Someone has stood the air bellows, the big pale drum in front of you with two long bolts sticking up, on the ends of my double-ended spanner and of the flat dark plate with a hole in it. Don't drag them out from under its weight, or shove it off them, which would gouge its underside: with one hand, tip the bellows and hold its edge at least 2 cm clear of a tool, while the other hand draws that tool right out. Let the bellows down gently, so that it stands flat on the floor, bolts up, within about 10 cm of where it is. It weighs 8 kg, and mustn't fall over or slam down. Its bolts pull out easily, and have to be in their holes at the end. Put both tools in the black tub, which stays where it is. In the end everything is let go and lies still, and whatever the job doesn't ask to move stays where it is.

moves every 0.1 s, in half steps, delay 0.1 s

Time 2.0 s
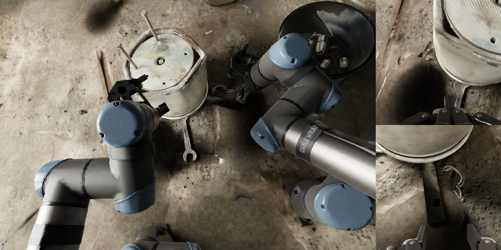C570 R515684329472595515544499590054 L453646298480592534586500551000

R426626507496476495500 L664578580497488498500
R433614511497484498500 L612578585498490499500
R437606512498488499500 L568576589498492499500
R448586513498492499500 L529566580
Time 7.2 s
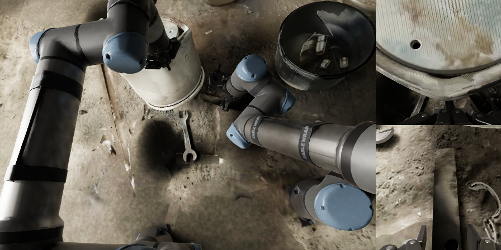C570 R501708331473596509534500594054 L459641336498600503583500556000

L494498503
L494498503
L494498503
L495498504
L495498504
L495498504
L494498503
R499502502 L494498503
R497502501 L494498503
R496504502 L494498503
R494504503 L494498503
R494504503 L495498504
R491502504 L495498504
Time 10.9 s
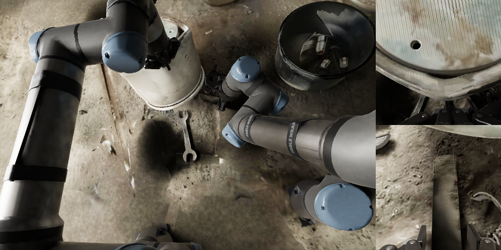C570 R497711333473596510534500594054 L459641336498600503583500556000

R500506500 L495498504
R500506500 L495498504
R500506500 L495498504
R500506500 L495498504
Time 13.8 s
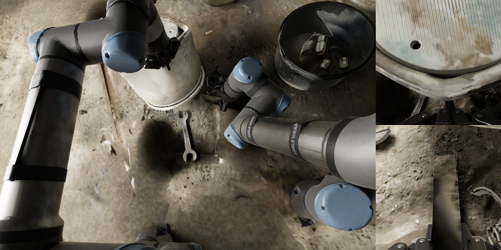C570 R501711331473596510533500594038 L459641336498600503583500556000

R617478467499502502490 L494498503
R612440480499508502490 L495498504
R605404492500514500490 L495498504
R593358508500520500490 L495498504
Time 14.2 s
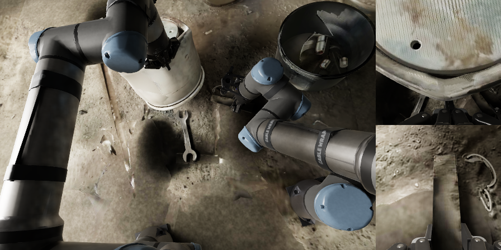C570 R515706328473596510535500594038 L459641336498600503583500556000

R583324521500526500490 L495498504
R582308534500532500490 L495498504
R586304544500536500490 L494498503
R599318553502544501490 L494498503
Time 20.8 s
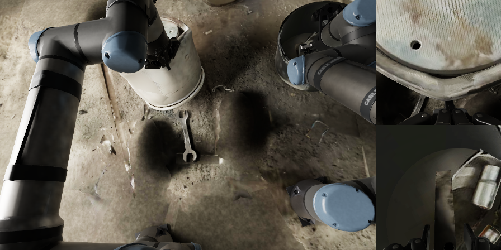C570 R586687370498596529600500507046 L459641336498600503583500556000

R458314473 L494498503
R438338459 L494498503
R409376442500498500500 L494498503
R385406427 L495498504
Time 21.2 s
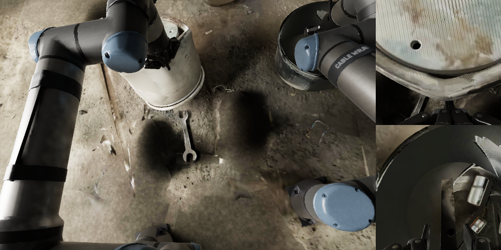C570 R581665366498596529600500507046 L459641336498600503583500556000

R356444410500496500500 L495498504
R333474397500494500500 L495498504
R320502384500494500500 L494498503
R312518378500494500500 L494498503
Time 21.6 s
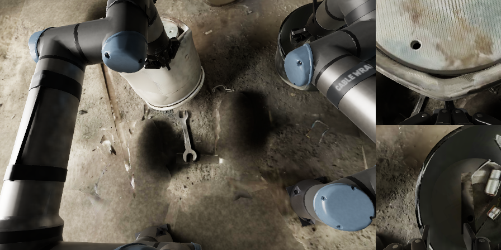C570 R563659356497596529600500509046 L459641336498600503583500556000

R315536372 L494498503
R320550368500494500500 L495498504
R329568364 L495498504
R337580362 L495498504
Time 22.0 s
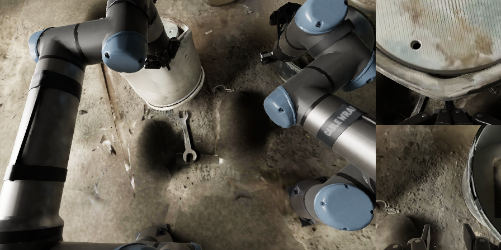C570 R541664341497596529599500511046 L459641336498600503583500556000

R348598360500496500500 L494498503
R357610357 L494498503
R365622355500494500500 L494498503
R370630354 L495498504
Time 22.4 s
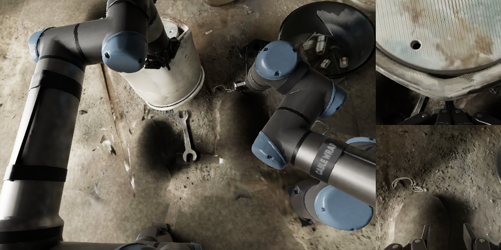C570 R522675324496596529599500513046 L459641336498600503583500556000

R366626361 L495498504
R361622369500494500500 L495498504
R344604387 L494498503
R328588401 L494498503
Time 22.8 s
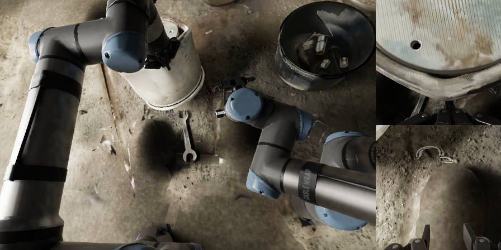C570 R505690308495596529599500515046 L459641336498600503583500556000

R308568419500496500500 L494498503
R291552433 L495498504
R300544449500496500500 L495498504
R313540462 L495498504
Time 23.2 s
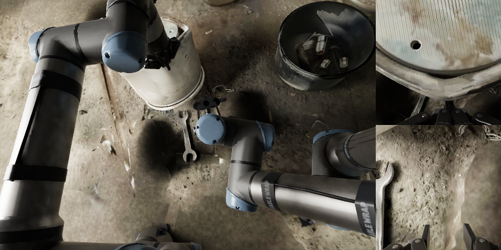C570 R482698299495596529599500516046 L459641336498600503583500556000

R348544475 L494498503
R378546486 L494498503
R410550496 L494498503
R431552503 L494498503
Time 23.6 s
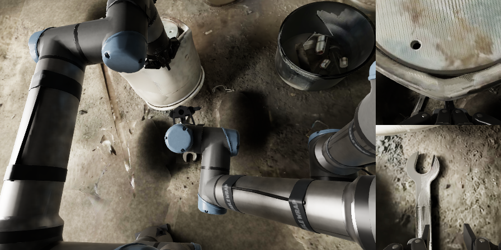C570 R465703296495596529598500517046 L459641336498600503583500556000

R456540504 L495498504
R472528504 L495498504
R485516503 L495498504
R492508502 L494498503
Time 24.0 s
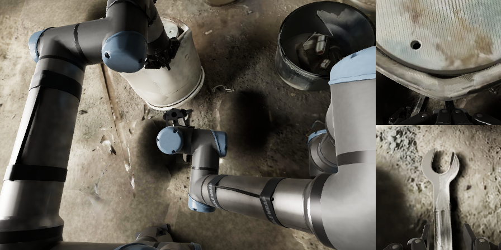C570 R460708297495596529598500517046 L459641336498600503583500556000

R496504500 L494498503
L494498503
L495498504
L495498504
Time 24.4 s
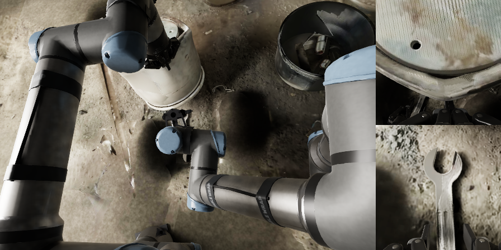C570 R459708297495596529598500518046 L459641336498600503583500556000

L495498504
R498502499500498500500 L495498504
R498506499 L494498503
R499510497501496498500 L494498503
R499512497 L494498503
R501512498 L494498503
R501512498 L495498504
R501510498 L495498504
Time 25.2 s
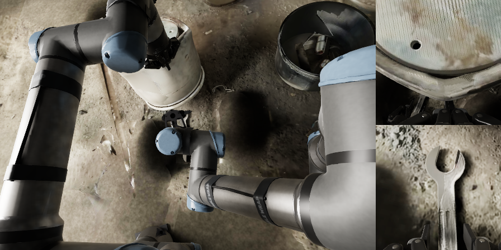C570 R459710296495596529598500519046 L459641336498600503583500556000

R503510499 L495498504
R503508499 L495498504
R503506499 L494498503
R503504499 L494498503
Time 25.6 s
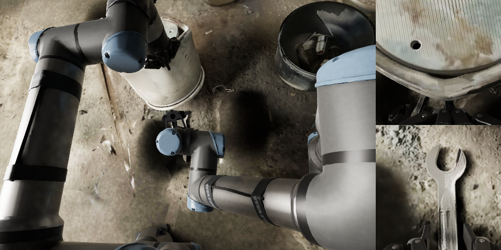C570 R459711296495596529598500519046 L459641336498600503583500556000

L494498503
L495498504
L495498504
L495498504
L495498504
R500498500500500500460 L494498503
R500498500500500500460 L494498503
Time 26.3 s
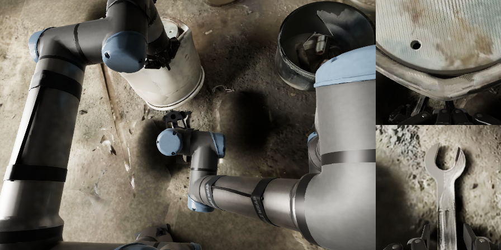C570 R459711296495596529598499519046 L459641336498600503583500556000

R500498500500500500460 L494498503
L494498503
R500498500500500500464 L495498504
R499498502499500502475 L495498504
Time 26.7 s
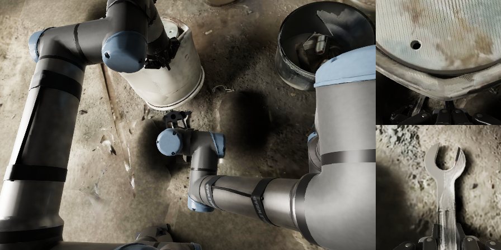C570 R459711296495596529598499519025 L459641336498600503583500556000

R502494489499500502475 L496498502
R503490476499500502475 L496498502
R510490443 L495498501
R514490413 L495498501
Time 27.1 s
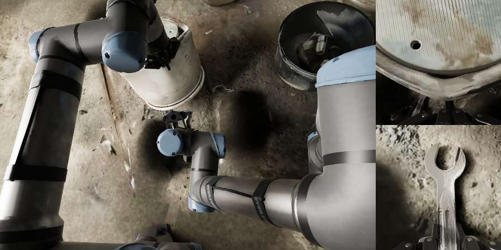C570 R459711294495596529598500519025 L459641336498600503583500556000

R526488397 L494498503
R534486390 L495498504
R566476427 L496498502
R595464468500502500490 L496498502
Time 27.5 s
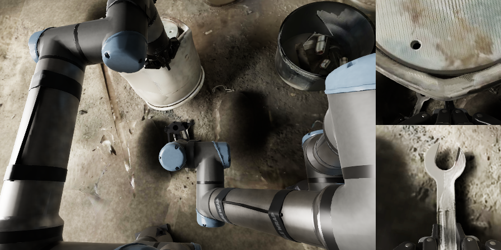C570 R463709282495596529598500519025 L459641336498600503583500556000

R629450521 L496498502
R654440561500504500490 L495498501
R669428591 L496498502
R676422606500506500490 L496498502
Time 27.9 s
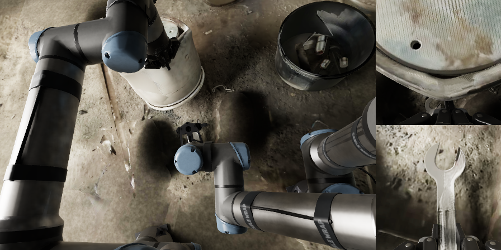C570 R479703285495596529598500519025 L459641336498600503583500556000

R673412616 L496498502
R670404621 L496498502
R664396627500506500490 L496498502
R658388630 L496496502
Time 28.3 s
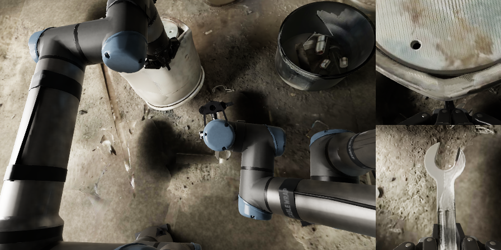C570 R499692300496596529599499517025 L459641336498600503583500556000

R654384633 L496496502
R649378637499506502490 L496496502
R651380638 L496496502
R653384639 L495498501
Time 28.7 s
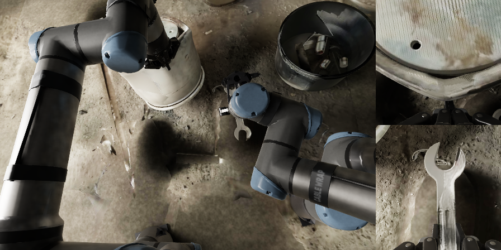C570 R517679316497596528599499515025 L459641336498600503583500556000

R657396639500506500490 L496498502
R661406641 L496498502
R665422641 L496498502
R670436642500506500490 L496498502
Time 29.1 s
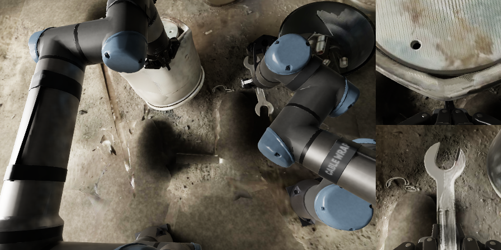C570 R536667333497596528599499513025 L459641336498600503583500556000

R675452645 L496498502
R679462645501506503490 L496498502
R683472647501506503490 L496498502
R685478646 L495498504
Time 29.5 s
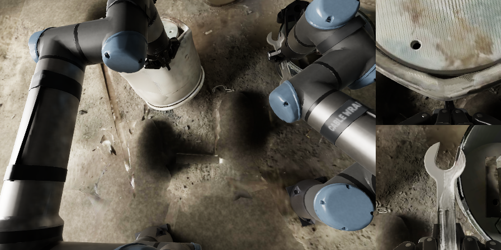C570 R557661350498596528599499510025 L459641336498600503583500556000

R676484639 L495498504
R663486629502504501490 L495498504
R634490604 L495498504
R606492584 L495498504
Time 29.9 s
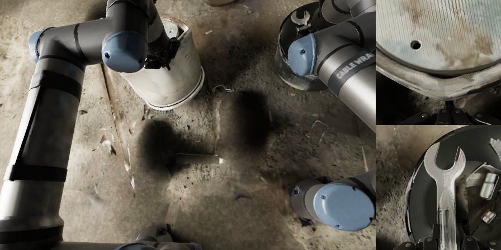C570 R575659364497596528600500509025 L459641336498600503583500556000

R571494556 L495498504
R542496534 L495498504
R523496520 L495498504
R512496512 L495498504
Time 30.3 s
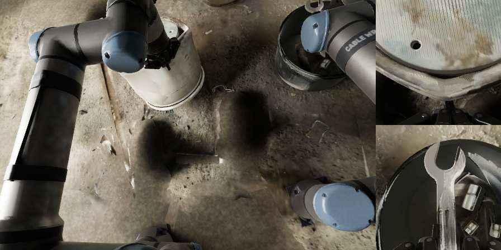C570 R585659372498596528600500508024 L459641336498600503583500556000

R505496508 L495498504
R501498505 L495498504
R501498503 L495498504
L495498504
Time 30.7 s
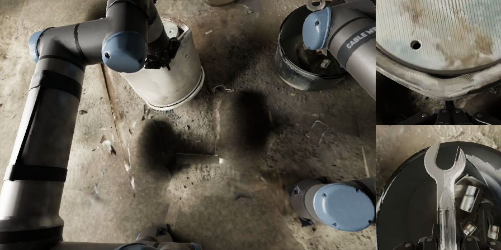C570 R586659373498596528600500508024 L459641336498600503583500556000

L495498504
L497500501
L499502497
L502508492505500503500
L506514485509500505500
L511520481512500507500
L513524478513498510500
L509522480511498509500
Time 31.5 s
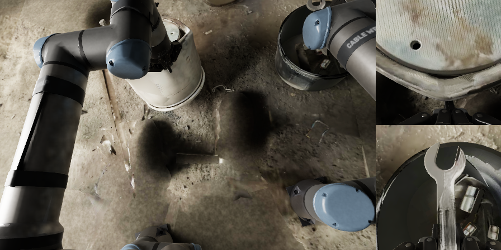C570 R586659373497596529600500508024 L460643335497600505583500556000

L510522478511498509500
L510524478513500510500
L508520482512500507500
L508522482514500508500
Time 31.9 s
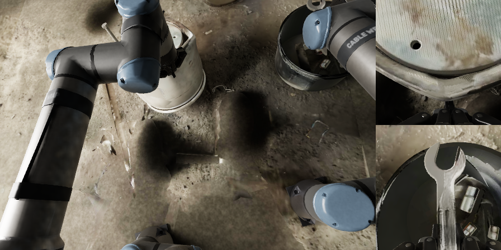C570 R586659373497596529600500508024 L462646331494599509583500556000

L509524480514500508500
L507520483512498507500
L508522482511498509500
L508524482513498510500
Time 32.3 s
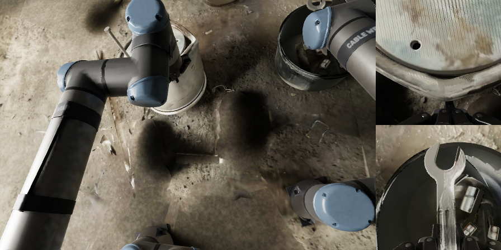C570 R586659373497596529600500508024 L464649328491599514583500556000

L507520483511498509500
L507522483513500510500
L508522482514500508500
L506518485512500507500
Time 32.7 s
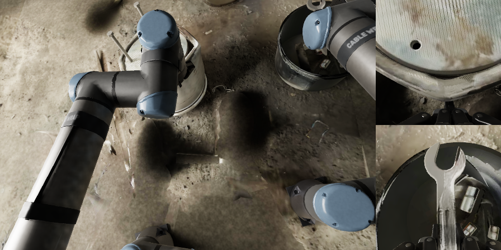C570 R586659373497596529600500508024 L466653326488598517583500556000

L509520484514498508500
L509522484514498508500
L507518488514498508500
L508520486514498508500
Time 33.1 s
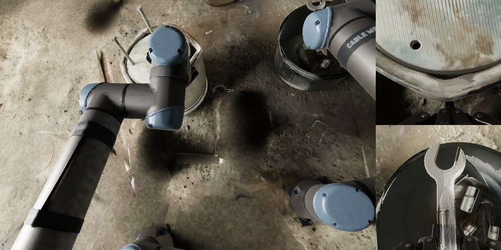C570 R586659373497596529600500508024 L468657323486597521583500556000

L507520488514500508500
L505518487514500508500
L504518489514500508500
L503514490512498507500
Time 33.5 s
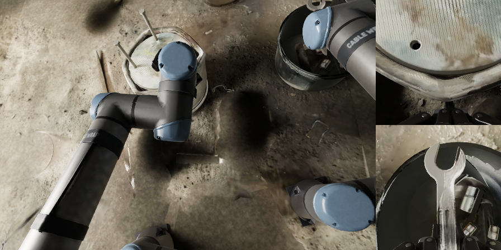C570 R586659373497596529600500508024 L469660321483595525583500555000

L502512492512498507500
L501510494510498506500
L500508496510498506500
L501506498509500505500
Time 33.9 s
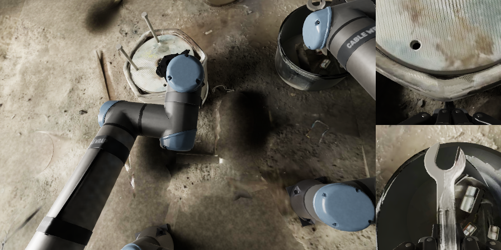C570 R586659373497596529600500508024 L470663319481594528583500556000

L501504498509500505500
L501504498509500505500
L501506498509498505500
L503510495507498504500
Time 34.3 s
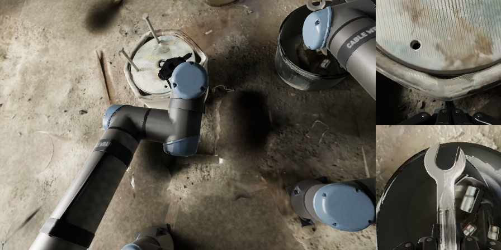C570 R586659373497596529600500508024 L470664319479593531583500556000

L505516491507498504500
L507522488505500503500
L509530484505500503500
L512528479505500503500
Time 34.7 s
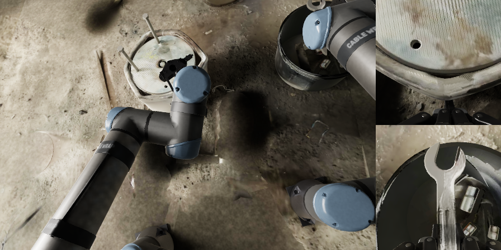C570 R586659373497596529600500508024 L470665319478592533583500556000

L514522476
L518504466
L523488458
L524460444
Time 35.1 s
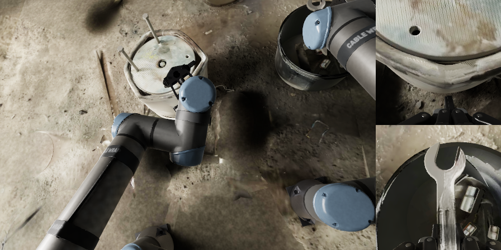C570 R586659373497596529600500508024 L472667316477591534583499556000

L525440434
L518418430
L510404427
L503404437
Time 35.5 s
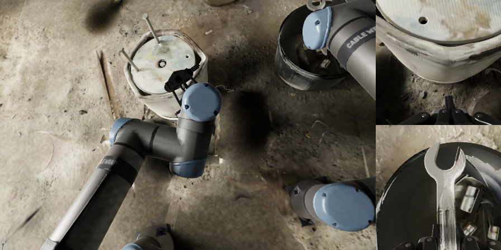C570 R586659373497596529600500508024 L475659308477591534583500556000

L496410444
L496434460
L495458476
L496476486
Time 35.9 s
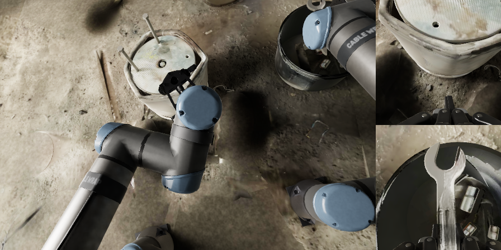C570 R586659373497596529600500508024 L474650302477591534583500556000

L497488494
L500500500
L500500500
hold
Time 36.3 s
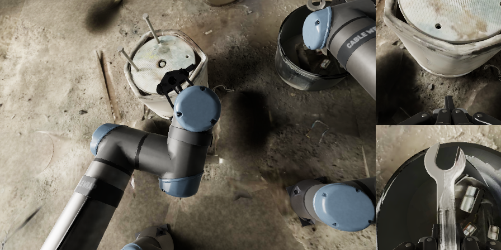C570 R586659373497596529600500508024 L474649302477591534583500556000

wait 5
R500518500
R500536500500502500490
R501578498
R501614498
R501656498
R501686498
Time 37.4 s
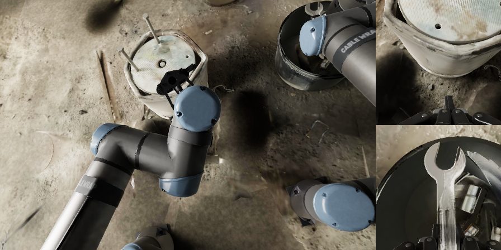C570 R586668373498596529600500507024 L474649302477591534583500556000

R501690498
R502684497
R500656496
R500630496
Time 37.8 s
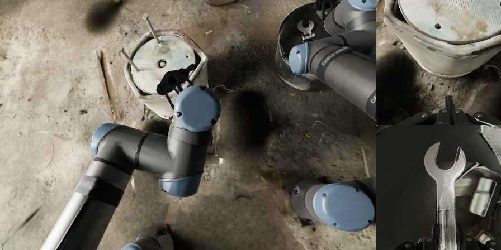C570 R586688373498596529600500507024 L474649302477591534583500556000

R500604496
R500584496
R502562497
R501544498
